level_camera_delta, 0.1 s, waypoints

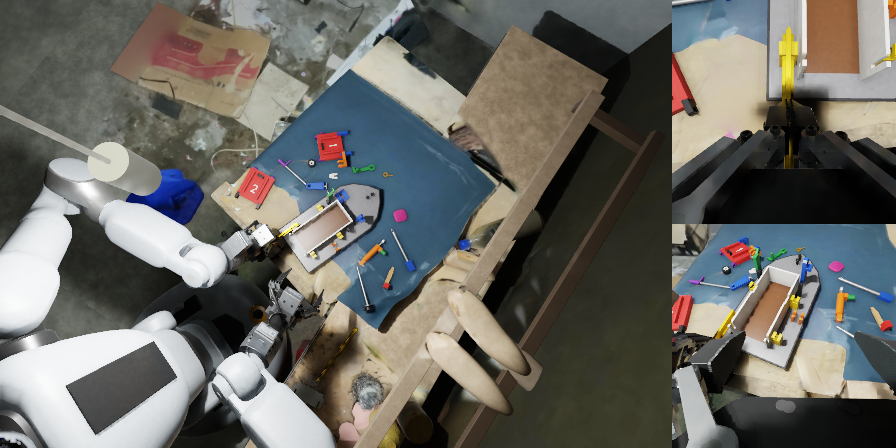R -73 916 -24, 41 64 65, 85 0 -53, 98. L -177 1037 97, 42 86 30, 58 0 -81, 5. Camera 1087, 0 99 13, 100 0 0

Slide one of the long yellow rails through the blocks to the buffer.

R500500500500500500500 L503500503500500500495
